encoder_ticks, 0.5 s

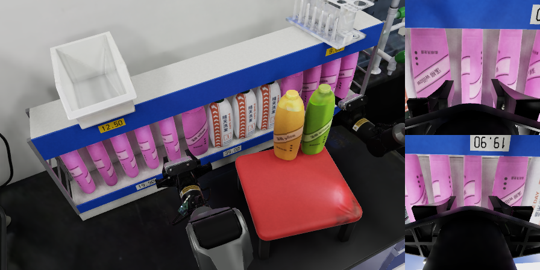R joints 2 117 -51 0 -58 1, 522 -277 163, 100 4 -5, -4 100 -1, 55. L joints -6 119 -56 0 -55 -1, 541 244 170, 99 -10 -4, 10 99 -2, 54. Camera -99 369 905, 67 -22 -71, -41 -91 -10
2074,3384,1470,2045,1385,2062,55,1985,3400,1408,2048,1420,2033,54

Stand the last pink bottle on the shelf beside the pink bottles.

2074,3384,1470,2045,1385,2062,54,1985,3395,1429,2048,1411,2038,54
